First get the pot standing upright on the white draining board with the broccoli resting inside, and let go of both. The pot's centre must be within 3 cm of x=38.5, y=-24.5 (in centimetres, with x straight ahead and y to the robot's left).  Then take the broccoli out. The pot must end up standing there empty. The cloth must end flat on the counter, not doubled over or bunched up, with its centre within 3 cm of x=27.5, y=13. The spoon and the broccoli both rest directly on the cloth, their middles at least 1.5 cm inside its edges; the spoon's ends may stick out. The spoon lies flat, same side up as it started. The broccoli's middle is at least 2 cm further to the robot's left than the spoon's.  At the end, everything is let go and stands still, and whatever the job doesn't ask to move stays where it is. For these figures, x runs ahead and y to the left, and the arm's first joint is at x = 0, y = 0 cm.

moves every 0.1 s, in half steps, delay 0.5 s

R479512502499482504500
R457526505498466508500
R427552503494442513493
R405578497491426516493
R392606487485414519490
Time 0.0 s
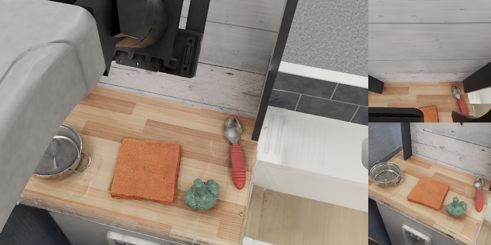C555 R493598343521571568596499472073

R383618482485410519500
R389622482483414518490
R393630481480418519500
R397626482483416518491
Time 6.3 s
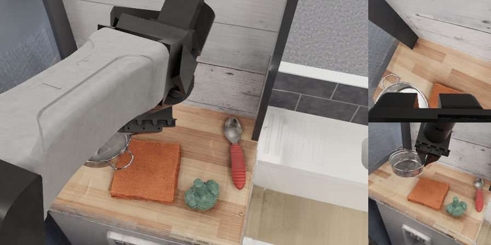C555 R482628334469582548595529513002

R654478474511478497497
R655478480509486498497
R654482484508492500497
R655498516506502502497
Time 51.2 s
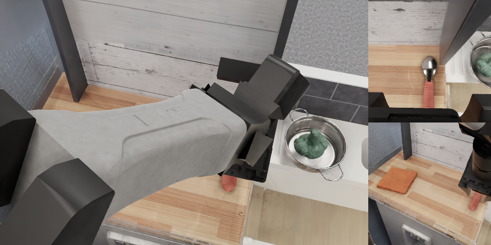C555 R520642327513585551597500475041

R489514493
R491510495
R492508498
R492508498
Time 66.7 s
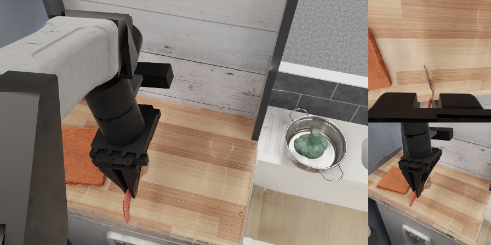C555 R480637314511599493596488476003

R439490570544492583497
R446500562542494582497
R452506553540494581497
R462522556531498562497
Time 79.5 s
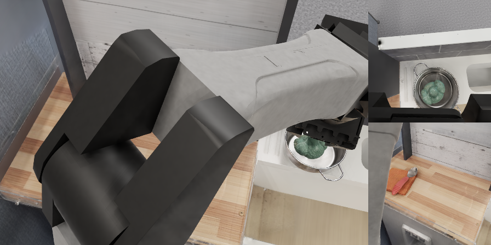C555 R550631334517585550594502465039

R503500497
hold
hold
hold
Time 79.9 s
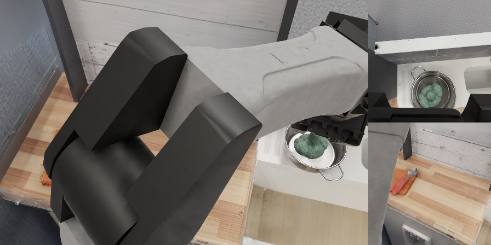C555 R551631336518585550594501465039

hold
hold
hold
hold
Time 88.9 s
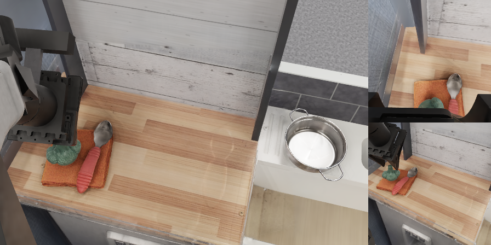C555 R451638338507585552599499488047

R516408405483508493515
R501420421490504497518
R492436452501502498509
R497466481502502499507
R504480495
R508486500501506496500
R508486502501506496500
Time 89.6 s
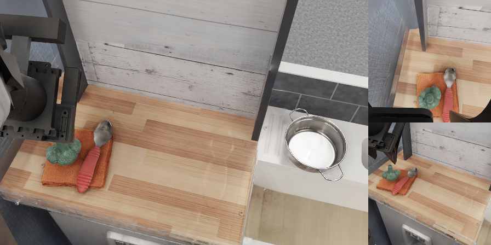C555 R450624330505586551599501489067

R507484504503506497500
R507484506503506497500
R505486505503506497500
R503492503
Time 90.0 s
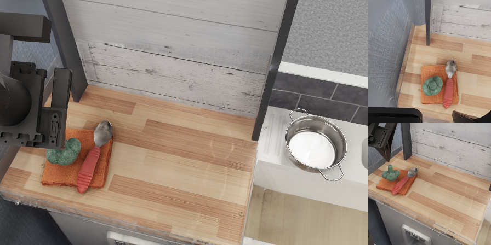C555 R449622327504586551600501491074

hold
hold
hold
hold
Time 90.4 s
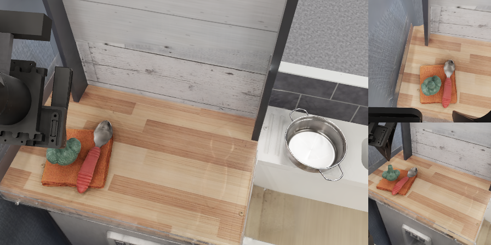C555 R449621327505585552599500489074

hold
hold
hold
hold
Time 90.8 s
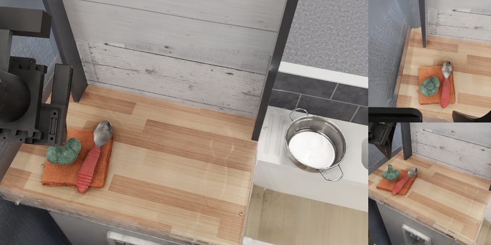C555 R450620327507585552599499487074

hold
hold
hold
hold
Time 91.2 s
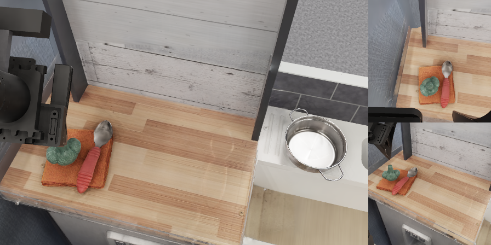C555 R450620327507585552599499487074

hold
hold
hold
hold
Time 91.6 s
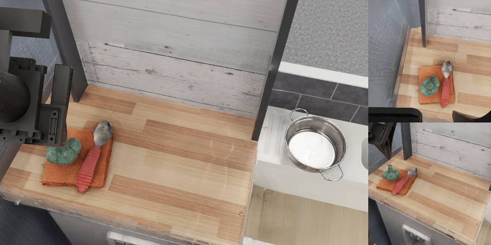C555 R450620327507585552599499487074

done
